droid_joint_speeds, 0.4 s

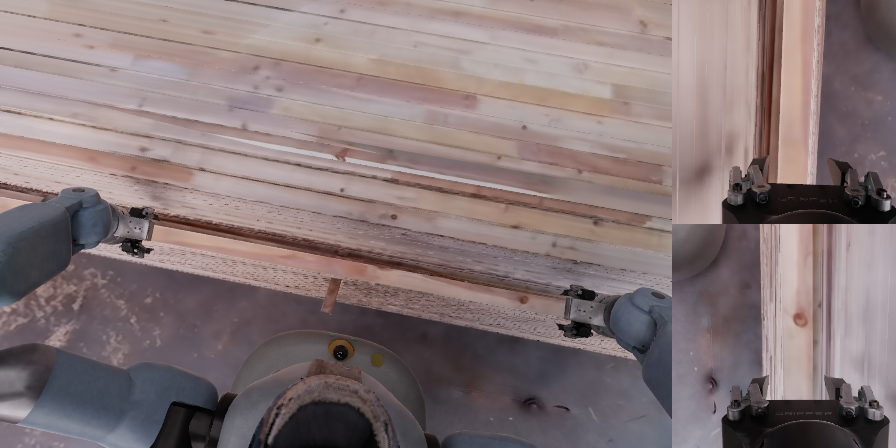R joints -70 -42 -1 117 35 -1 -27, 310 -457 580, 14 0 -99, 99 0 14, 62. L joints 71 46 3 -117 -39 -2 25, 304 459 580, 14 -1 -99, -99 -1 -14, 63. Camera 140 8 1628, 25 5 -97, 19 -98 0

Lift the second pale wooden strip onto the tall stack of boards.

[-0.05, 0.03, 0.03, -0.03, 0.00, 0.00, -0.01, 0.40, 0.05, -0.03, -0.03, 0.02, 0.00, 0.01, 0.00, 0.38]
